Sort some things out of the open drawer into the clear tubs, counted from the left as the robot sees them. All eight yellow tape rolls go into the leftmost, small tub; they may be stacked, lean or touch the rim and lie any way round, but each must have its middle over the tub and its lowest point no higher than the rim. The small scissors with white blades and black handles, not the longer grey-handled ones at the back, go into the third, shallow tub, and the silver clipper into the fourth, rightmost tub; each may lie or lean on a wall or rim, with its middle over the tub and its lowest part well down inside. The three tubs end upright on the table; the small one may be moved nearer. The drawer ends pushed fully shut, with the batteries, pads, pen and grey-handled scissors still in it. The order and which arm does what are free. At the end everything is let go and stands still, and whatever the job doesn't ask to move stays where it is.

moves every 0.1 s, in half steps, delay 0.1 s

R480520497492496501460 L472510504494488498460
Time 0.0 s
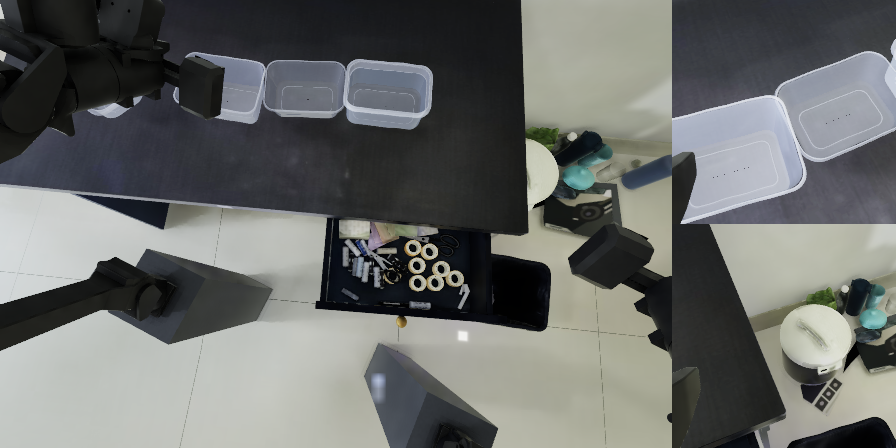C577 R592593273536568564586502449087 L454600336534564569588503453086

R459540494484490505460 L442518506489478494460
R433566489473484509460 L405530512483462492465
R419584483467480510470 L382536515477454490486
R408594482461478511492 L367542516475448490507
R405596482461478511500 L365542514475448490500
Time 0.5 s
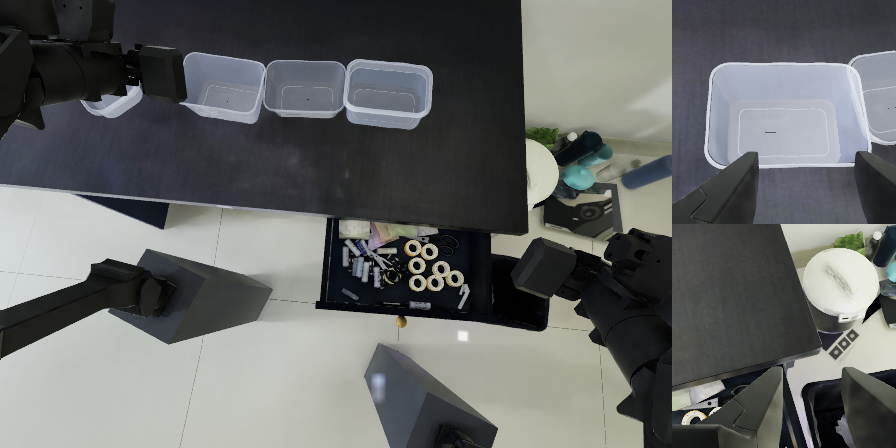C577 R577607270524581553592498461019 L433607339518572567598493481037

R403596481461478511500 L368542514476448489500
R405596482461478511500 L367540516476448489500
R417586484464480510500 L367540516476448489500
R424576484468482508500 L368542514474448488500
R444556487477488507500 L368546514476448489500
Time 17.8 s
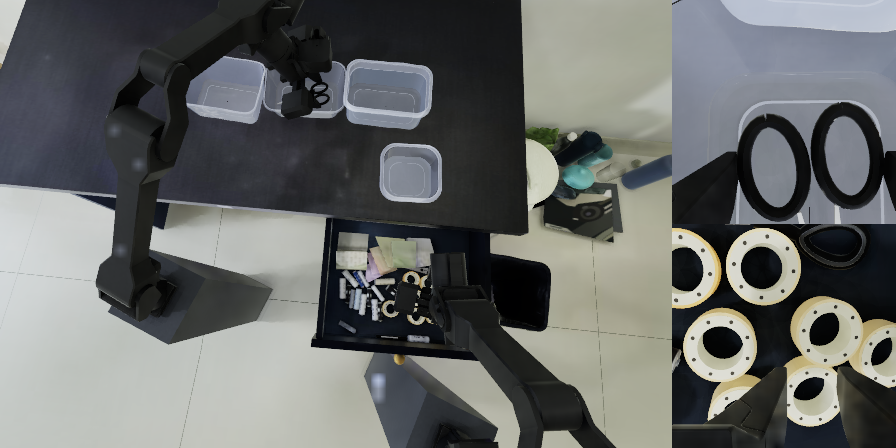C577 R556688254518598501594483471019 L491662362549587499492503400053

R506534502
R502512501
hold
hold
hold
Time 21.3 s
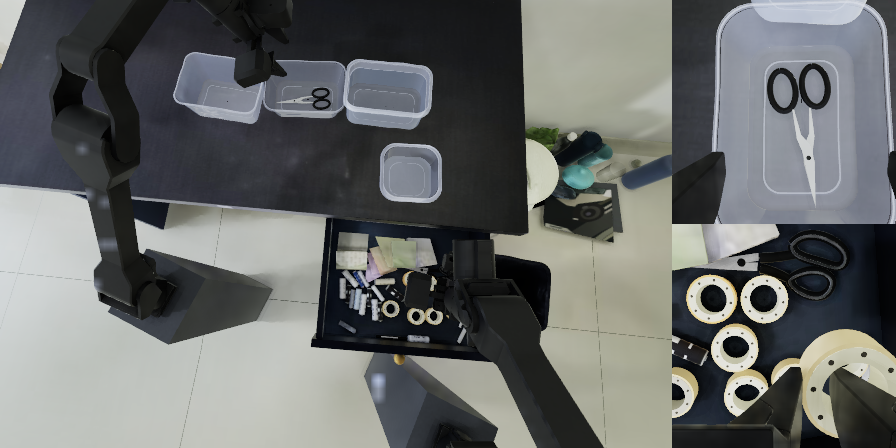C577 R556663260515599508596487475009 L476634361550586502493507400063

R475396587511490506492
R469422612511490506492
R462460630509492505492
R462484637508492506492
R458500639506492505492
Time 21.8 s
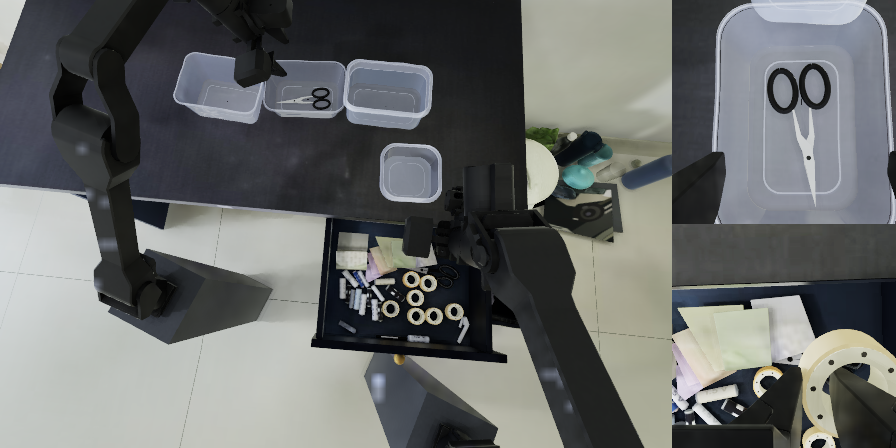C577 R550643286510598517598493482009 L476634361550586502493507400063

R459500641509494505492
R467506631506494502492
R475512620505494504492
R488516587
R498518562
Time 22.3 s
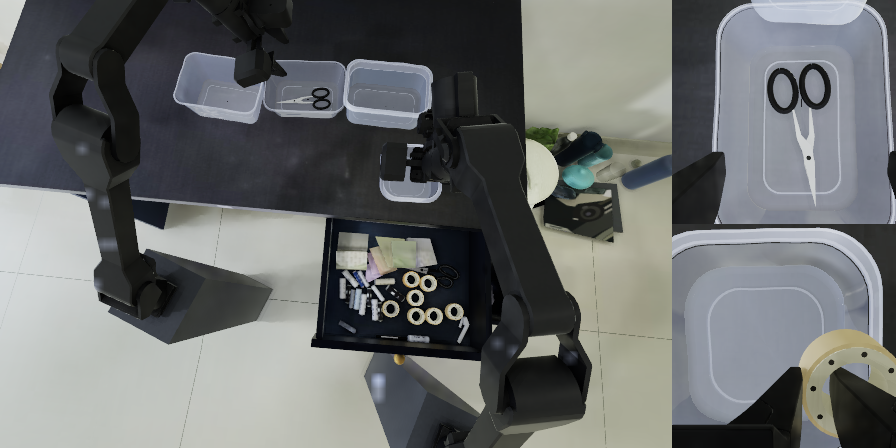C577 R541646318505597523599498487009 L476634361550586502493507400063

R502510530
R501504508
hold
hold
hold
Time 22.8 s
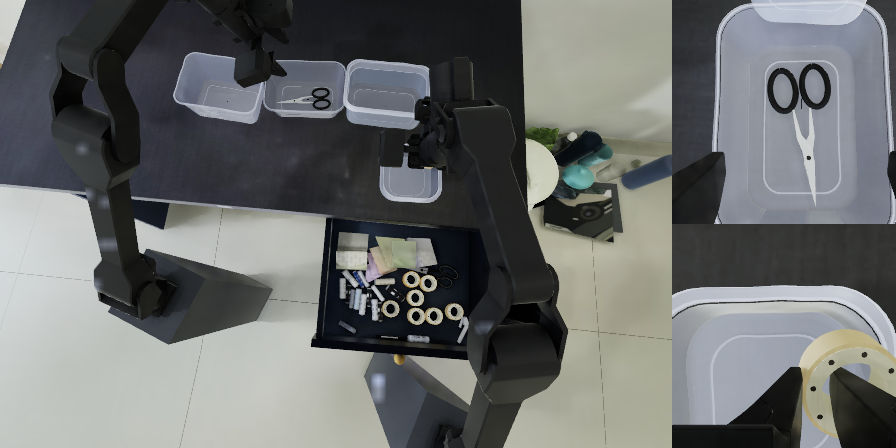C577 R541648323505597523599498487009 L476634361551586502493507400063

hold
R495516506494498501492
R487534510489498501492
R489548507489498501492
R496554502492498501492
R500546500493500499492
R501538498493500499492
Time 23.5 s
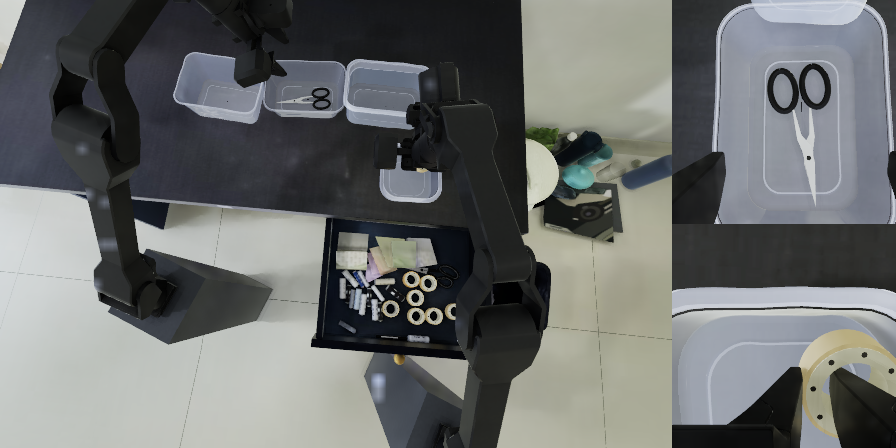C577 R540657324504599516599498489009 L476634361551586502493507401063

R500518500
R500506500
hold
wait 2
R499500502500500500514
R500500500500500500511
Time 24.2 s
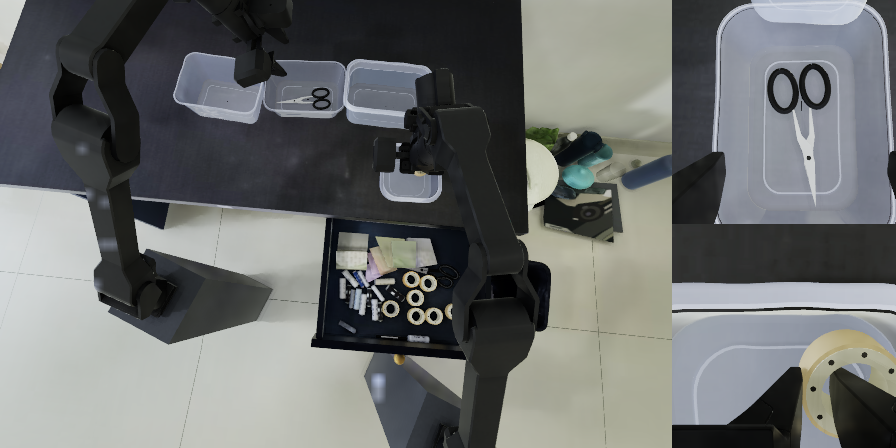C577 R540661324504599513599497489009 L476634361551586502493507401063

R501500498500500500510
R498502499500500500495
hold
hold
hold
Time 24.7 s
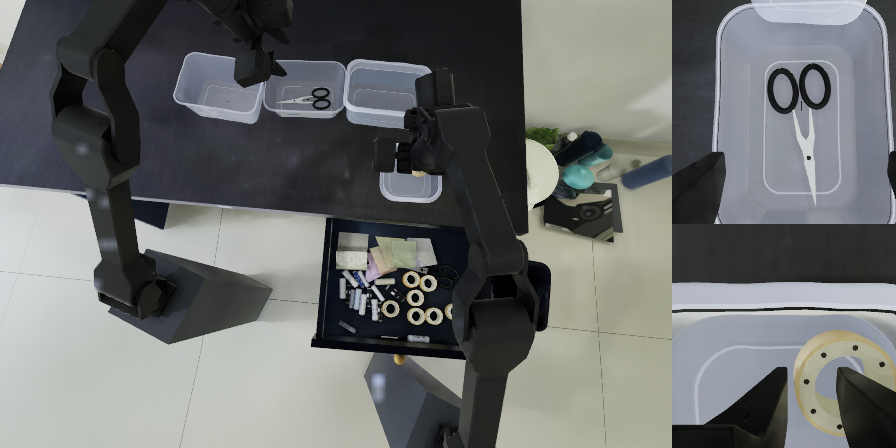C577 R540661324504599514599497489019 L476634361551586502493507401063

hold
R501468496506500499500
R499434494511500499500
R506414459513510500500
R516408427513518500500
R529444388507528501500
R538482365500534500500
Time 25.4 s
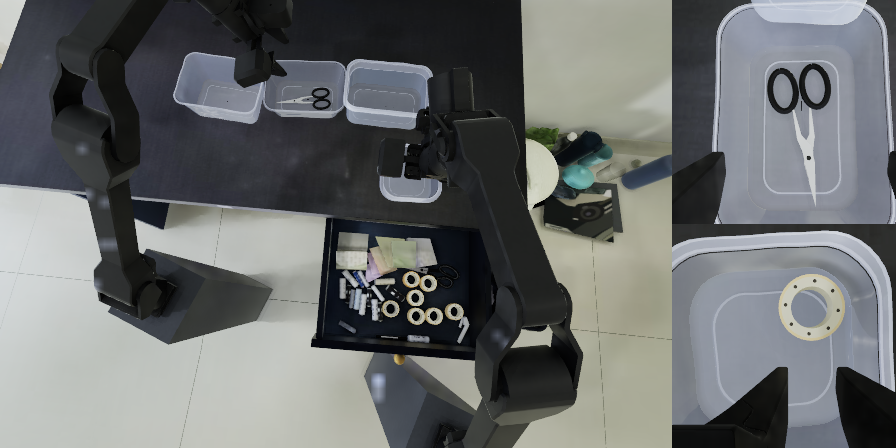C577 R542644314506598521598498481019 L476634361551586502493507401063

R541506355496538502500
R540508357496540502500
R537526361496540502500
R535544363496540502500
R526584391496538502500
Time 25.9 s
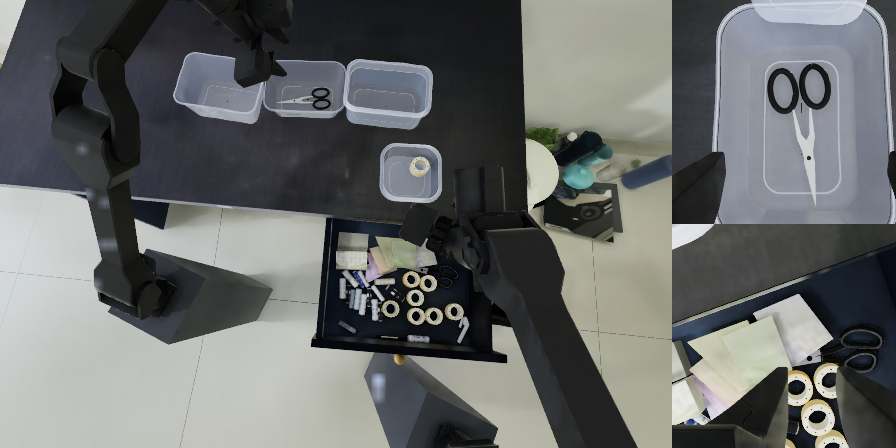C577 R551645279512598516587498450019 L476634361551586502493507401063

R518614418496534502500
R511636450497528500500
R504642468497524500500
R505636486500518500500
R506626495500514500500
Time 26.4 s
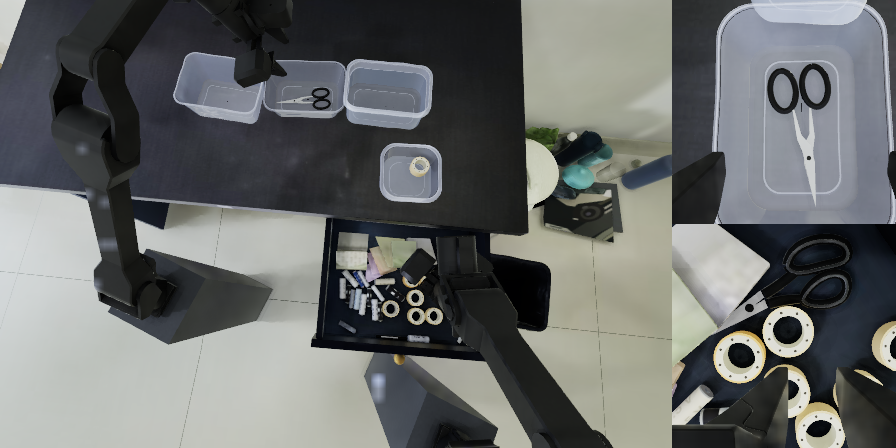C577 R555675262514599510571497429019 L476634361551586502493507401063

R510594503500508500500
R509566507
R505532506
R502510501
hold
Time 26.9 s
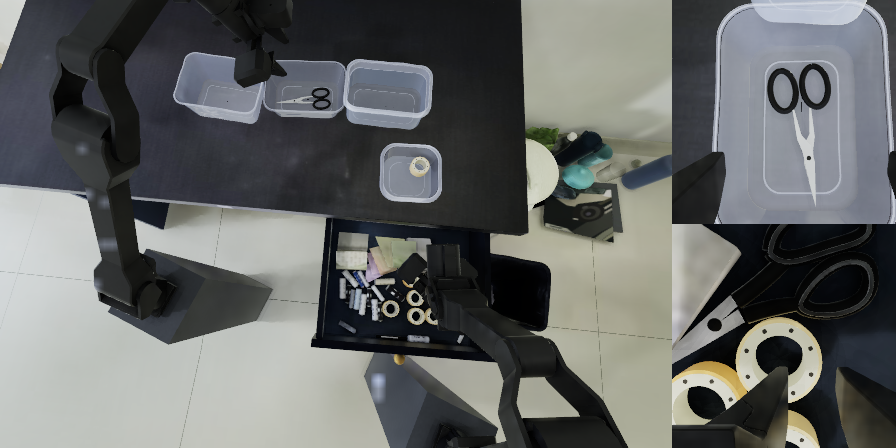C577 R557694262515598509567496426019 L476634361551586502493507401063

hold
R503508502
R504518508
R502520507
R504516505
R503514502
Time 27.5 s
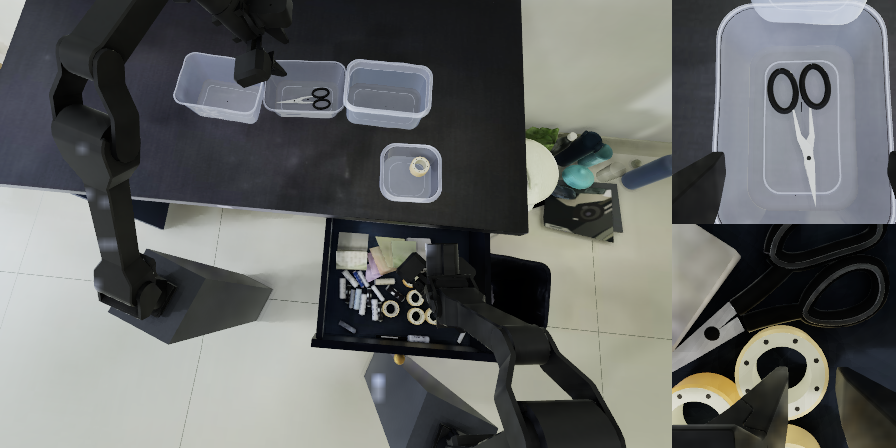C577 R557697263515598509567496426019 L476634361551586502493507401063

R502514504
R500508503
hold
hold
hold
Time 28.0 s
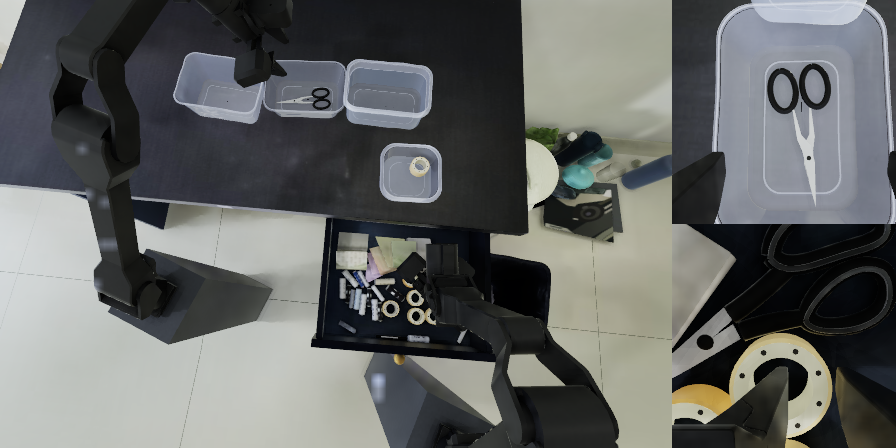C577 R558699263515598509567496426019 L476634361551586502493507401063

R502500501500500500482
R500500500500500500482
R500500500500500500492
R500500500500500500492
R500500500500500500492
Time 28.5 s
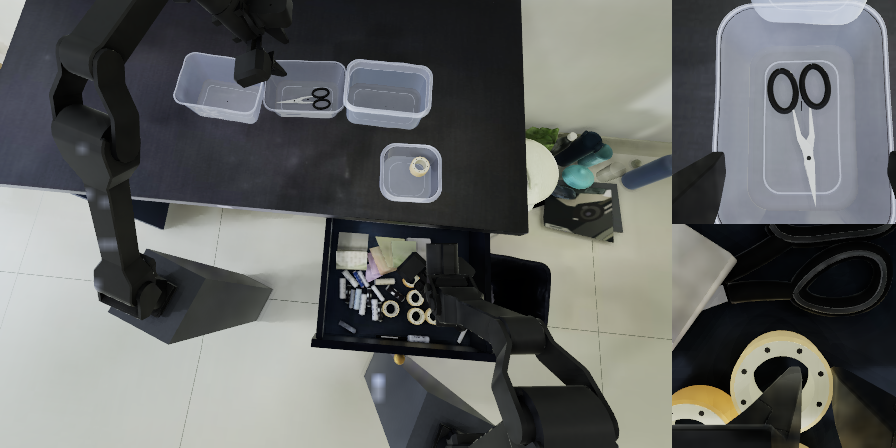C577 R558699264515598509567496426009 L476634361551586502493507401063

R495470496
R492438491
R492394497500488500492
R495368504501476498492
R497352518504470498492
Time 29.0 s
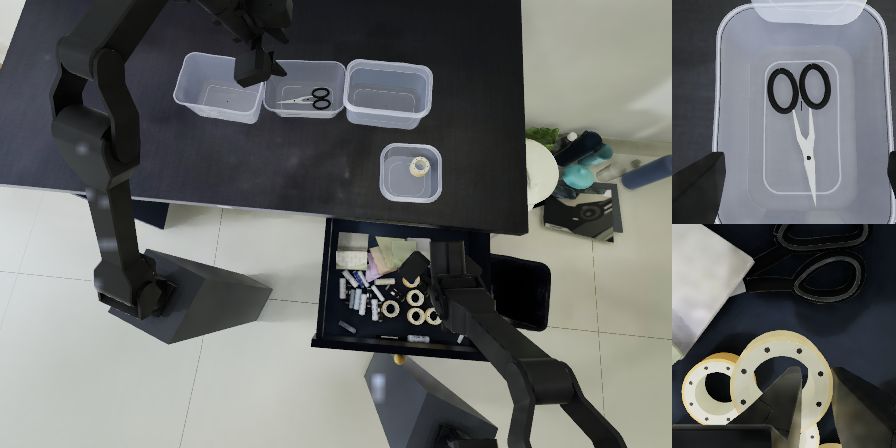C577 R556683263515598510571497429009 L476634361551586502493507401063

R497354518503468500492
R488360539506466499492
R479368557504462498492
R460400591504460498492
R449428612504462498492
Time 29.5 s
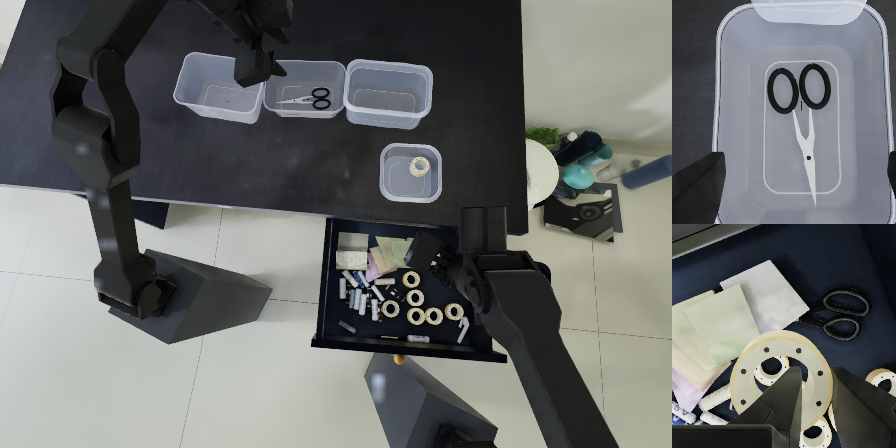C577 R553649274511598517589498454009 L476634361551586502493507401063

R439466627504464498492
R437486631504468498492
R437500633503470500492
R437502633503472500492
R461518622502480501492
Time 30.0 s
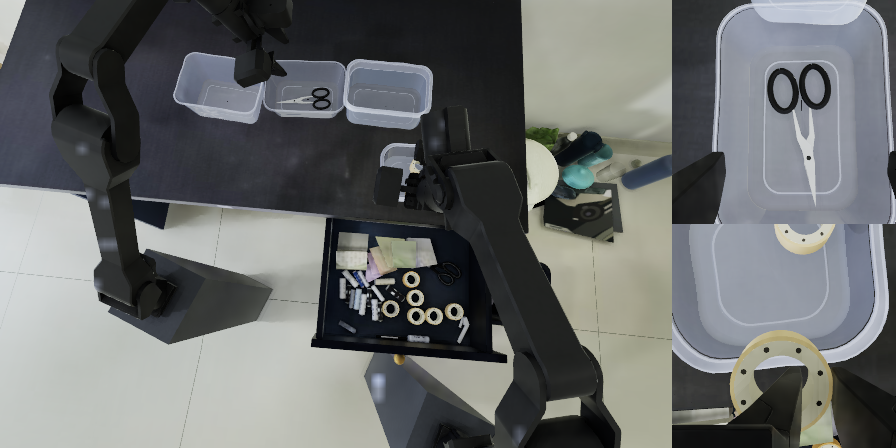C577 R538643306506597522598498481009 L476634361551586502493507401063

R483534611500490503492
R499556570493496502492
R500566533489498501492
R499562507490500500492
R499550502
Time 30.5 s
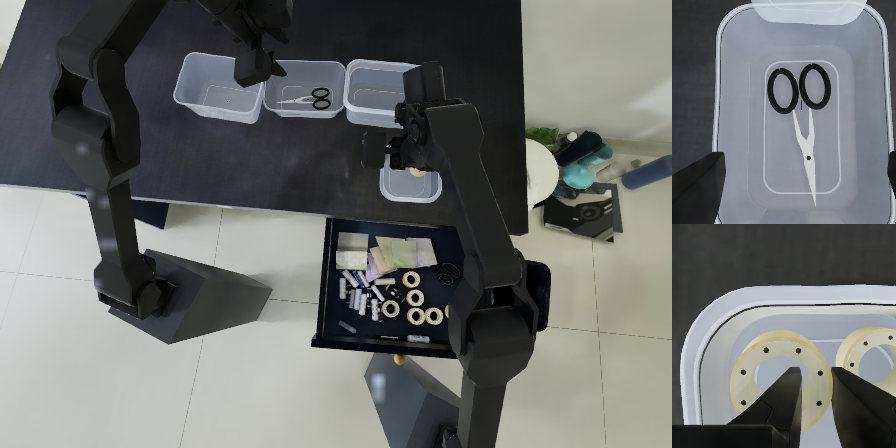C577 R534656324504598518599498489009 L476634361551586502493507401063

R500524500
R500508500
hold
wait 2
R500500500498500499514
R500502500498500499510
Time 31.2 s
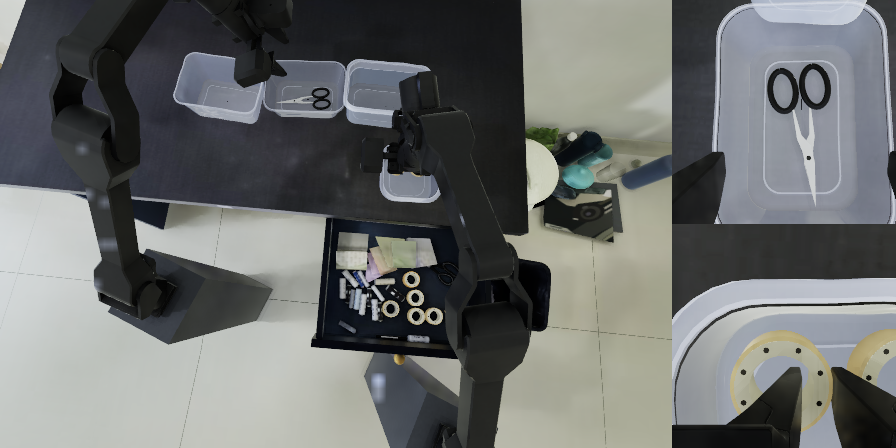C577 R534660324504599517599498489009 L476634361551586502493507401063

R499500502500500500510
hold
hold
hold
hold
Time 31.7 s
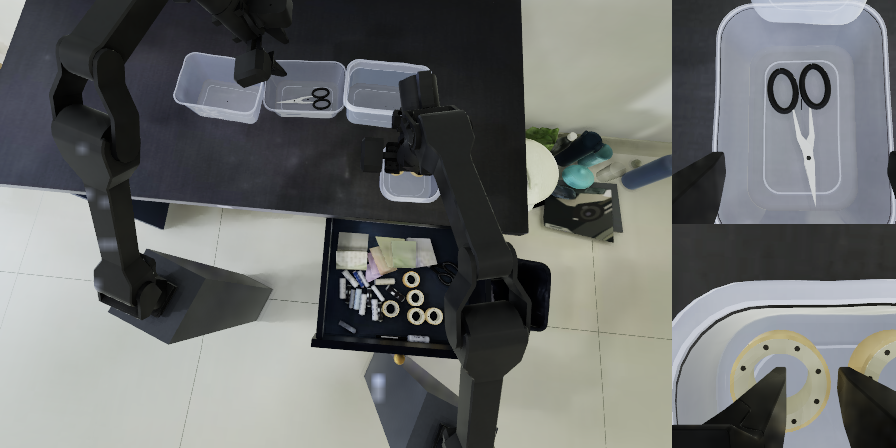C577 R534660324504599516599498489019 L476634361551586502493507401063

hold
R501468496506500499500
R501436493510500500500
R505414458513500500500
R509410423511500499500
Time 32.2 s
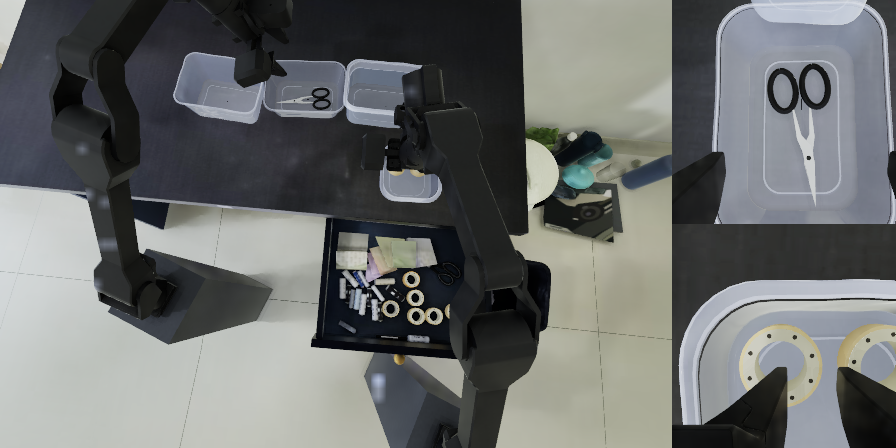C577 R534652323504598521599499489019 L476634361551586502493507401063

R514446384503500500500
R517486361494500501500
R519506351490502500500
R521504352490502500500
R521504352492500501500
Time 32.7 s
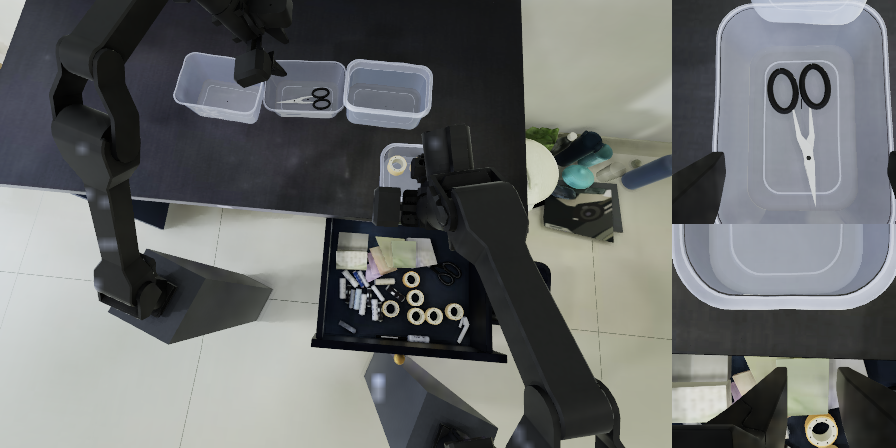C577 R538642292504598520599498488019 L476634361551586502493507401063

R518506352492500501500
R517526357490500500500
R518546362490502500500
R513586389489502501500
R508612415490500500500
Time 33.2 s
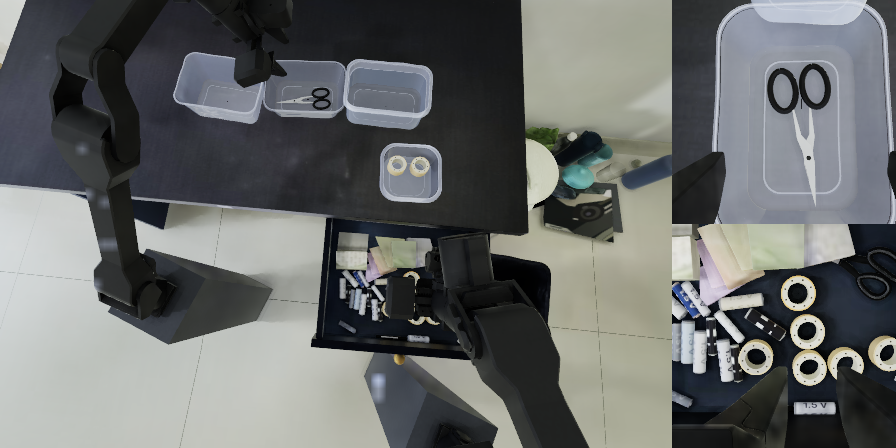C577 R543648256505599512599497488019 L476634361551586502493507401063

R502636446492500501500
R499644469494500501500
R498636483494502501500
R499624492
R499592502
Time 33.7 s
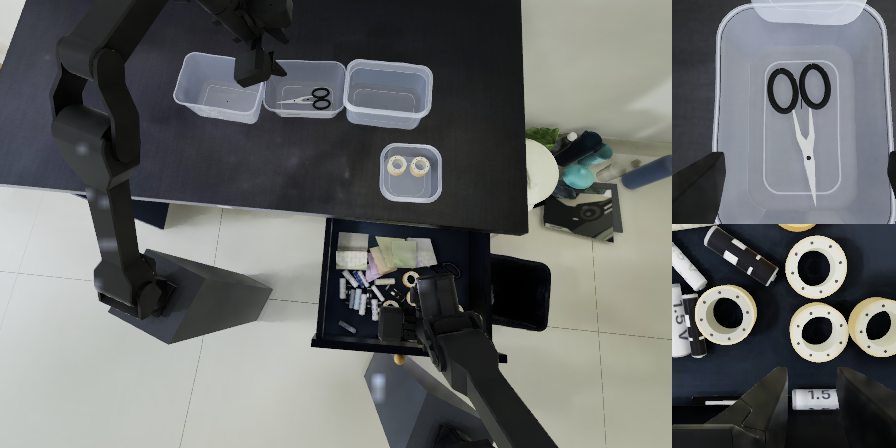C577 R543681246504600506599496487019 L476634361551586502493507401063

R499568504
R500532503
R500512497
hold
hold
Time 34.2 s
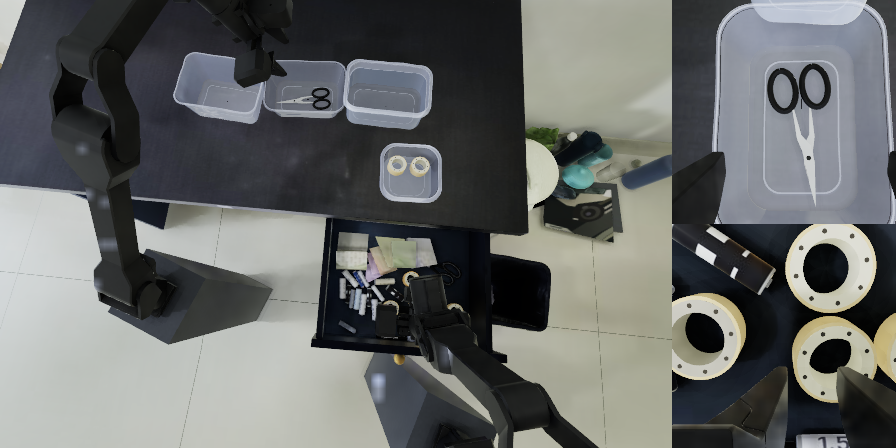C577 R543693246504600506599496486019 L476634361551586502493507401063

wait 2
R500510500
R499520502
R499522502
R499520502
R500518500
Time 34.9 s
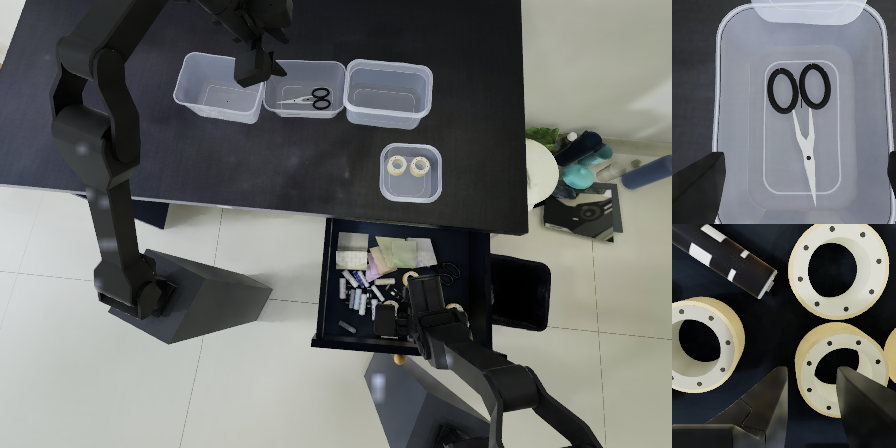C577 R543696246504600506599497487019 L476634361551586502493507401063

R499516502
R499510502
hold
hold
hold
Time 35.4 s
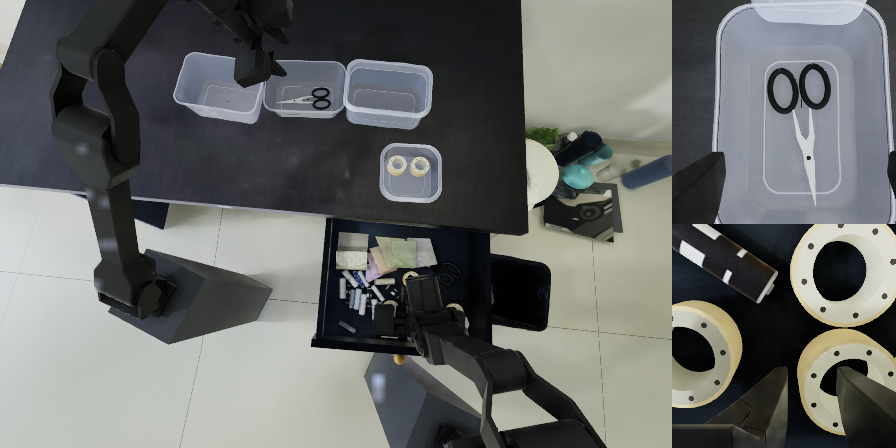C577 R543699246504600506599497487019 L476634361551586502493507401063

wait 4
R501500498499498502482
R501500498499498502482
R500500500500500500492
R500500500500500500493
R500500500500500500493
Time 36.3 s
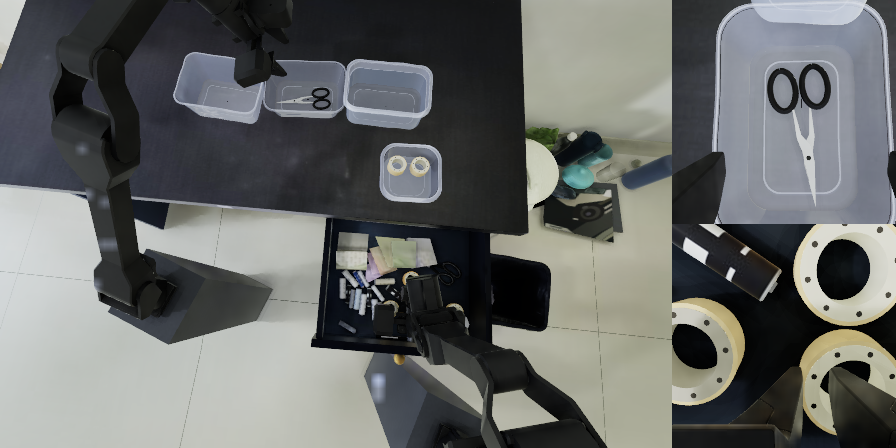C577 R543699246503600505599497487008 L476634361551586502493507401063

R500468497
R501434493
R501392498503500500493
R502366507504500498493
R500352520508500499493
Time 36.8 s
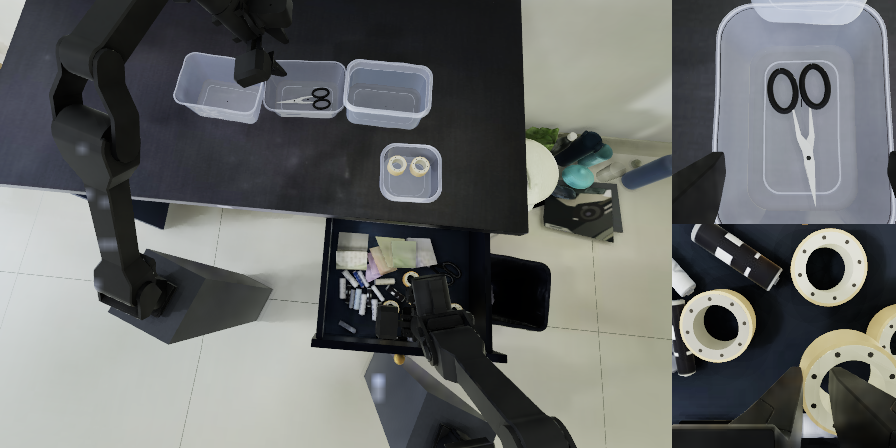C577 R543683247504600507599497487008 L476634361551586502493507401063

R501350521508498499493
R499358544510498500493
R498368564510498500493
R493400601510498500493
R487430624510498500493
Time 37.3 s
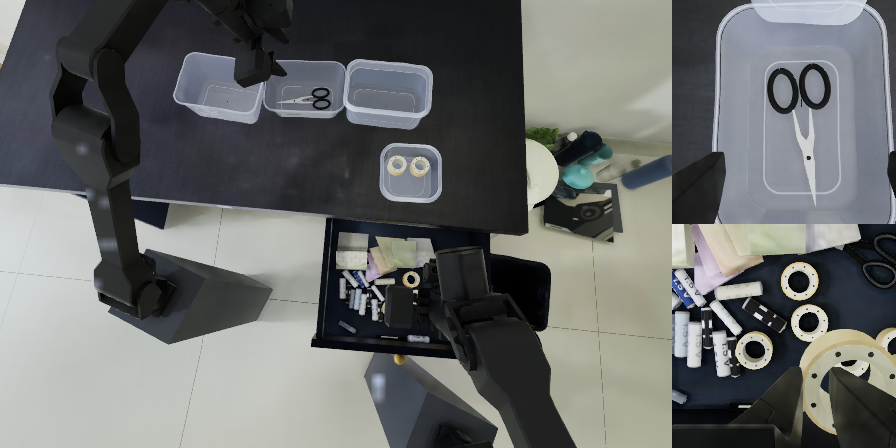C577 R542649258504599514599498488008 L476634361551586502493507401063

R485466640510500500493
R485486647508500499493
R485502647507498498493
R487504647506498499493
R496522626494500501493
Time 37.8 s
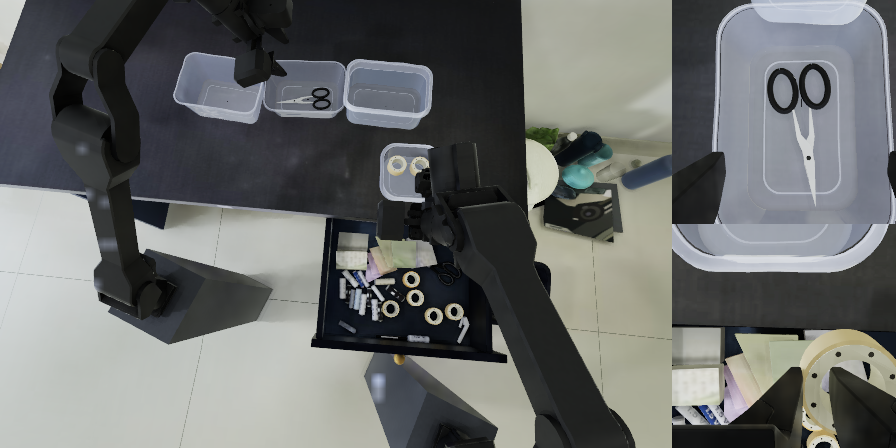C577 R539643290505598521599498489008 L476634361551586502493507401063

R502538608486500502493
R502558562486500502493
R500568526489500501493
R499562504493500499493
R500550500
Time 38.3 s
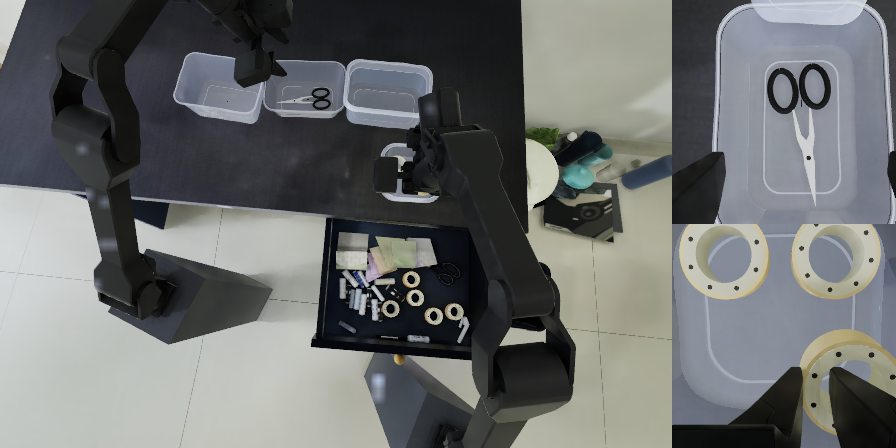C577 R539656312504599512599497489008 L476634361551586502493507401063

R500526500
R500510500
hold
hold
hold
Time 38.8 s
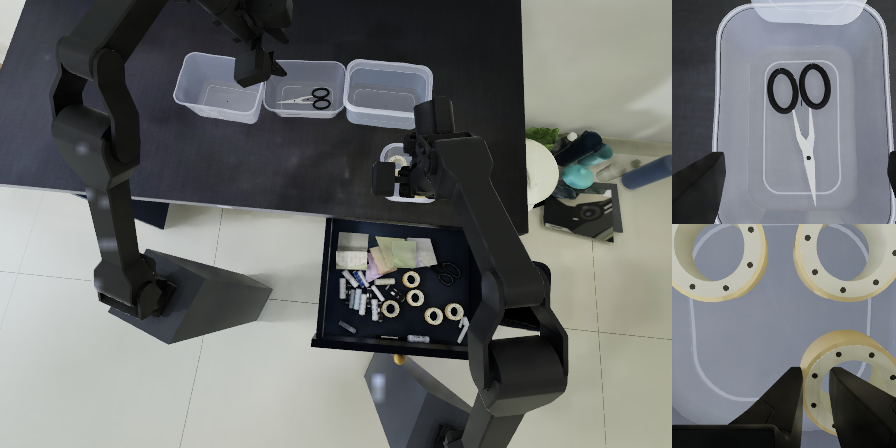C577 R539661312504599512599497489008 L476634361551586502493507401063

hold
hold
hold
R501500498499500502514
R498500499499500502511
R500500500498500499510
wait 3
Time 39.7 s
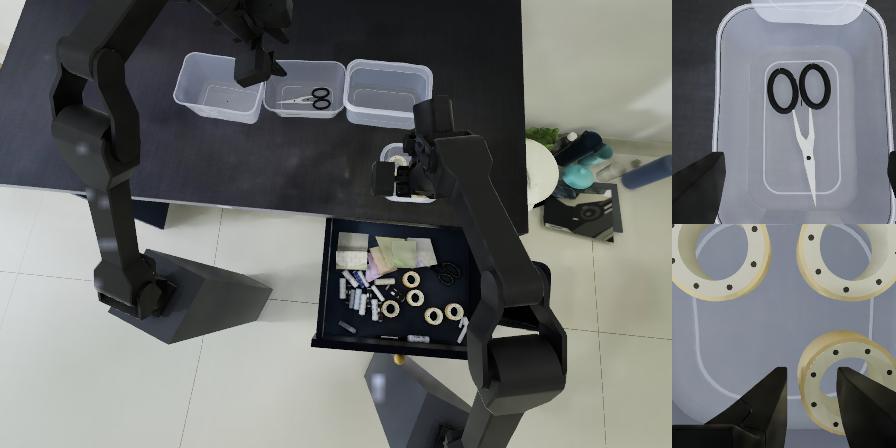C577 R539661312504599511599497489019 L476634361551586502493507401063

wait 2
R500472497504500501500
R499442494510500500500
R506412466513500500500
R512402439513500500500
R522440400503500500500
